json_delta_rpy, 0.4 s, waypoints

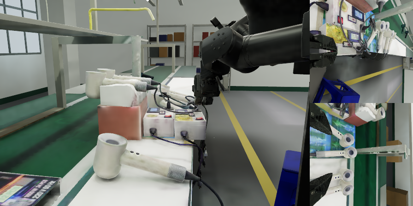R 377 -439 286, 74 33 -58, 39 -92 -2, 95. L 180 33 144, 33 -75 -58, -92 -40 0, 0. Camera -109 919 339, 47 -86 -21, -88 -48 -1

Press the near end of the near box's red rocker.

{"left": {"position": {"x": 10.6, "y": -33.2, "z": -44.5}, "rotation": {"roll": -0.3, "pitch": -0.4, "yaw": 0.5}}}
